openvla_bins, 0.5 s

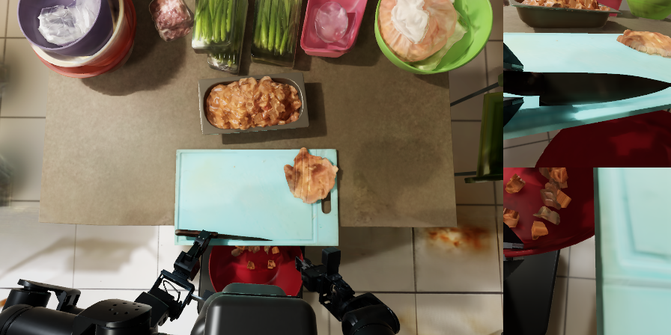R 164 323 982, -42 -24 87, 90 -7 42, 5. L -143 214 873, 41 -69 60, -9 62 78, 27. Camera 930, -1 -8 -100

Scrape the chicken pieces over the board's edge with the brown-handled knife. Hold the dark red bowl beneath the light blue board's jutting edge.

185 133 132 128 128 128 0 128 95 129 102 127 124 0
